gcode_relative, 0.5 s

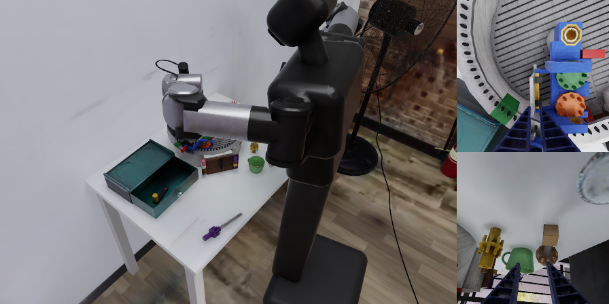R 154 -211 70, 3 59 -81, -99 -12 -12, 34. L 438 -10 140, 11 -25 -96, -92 -39 0, 13. Camera -151 858 1044, 31 -65 -70, -90 -44 1

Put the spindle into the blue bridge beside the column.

T1 G91 G1 X-11.1 Y-8.0 Z-12.4 A1.3 B3.9 C0.4 S33.8
T2 G91 G1 X0.0 Y0.0 Z0.0 A0.0 B0.0 C0.0 S11.8
